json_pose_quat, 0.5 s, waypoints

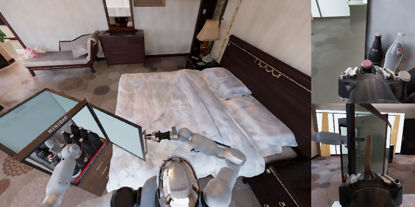R 389 151 419, -2 99 -14, 100 2 0, 17. L 266 864 313, 7 83 -56, 100 -8 1, 31. Camera -68 73 1261, 70 0 -72, 1 -100 1
{"right": {"position": [0.389, 0.151, 0.419], "rotation": [0.467, -0.529, -0.539, -0.460], "gripper": 0.017}, "left": {"position": [0.266, 0.864, 0.313], "rotation": [0.317, -0.648, -0.599, -0.349], "gripper": 0.031}}

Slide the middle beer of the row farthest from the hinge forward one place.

{"right": {"position": [0.391, 0.149, 0.421], "rotation": [0.466, -0.529, -0.539, -0.461], "gripper": 0.000}, "left": {"position": [0.264, 0.862, 0.301], "rotation": [0.319, -0.652, -0.594, -0.346], "gripper": 0.056}}
